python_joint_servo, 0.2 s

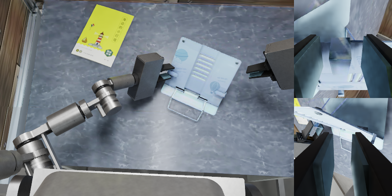R joints 140 -63 63 74 83 -89 -128, 440 -325 170, 9 73 -68, -43 -59 -68, 14. L joints -106 -105 146 -68 -6 31 -110, 476 -64 64, 45 -73 -52, 56 -22 80, 33. Camera 62 -11 957, 33 2 -94, 5 -100 0
right.servo_j([2.442, -1.100, 1.101, 1.285, 1.449, -1.556, -2.234])
right.gripper.move(0.014)
left.servo_j([-1.843, -1.840, 2.555, -1.190, -0.100, 0.540, -1.920])
left.gripper.move(0.033)

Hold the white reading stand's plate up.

right.gripper.move(0.005)
left.gripper.move(0.027)
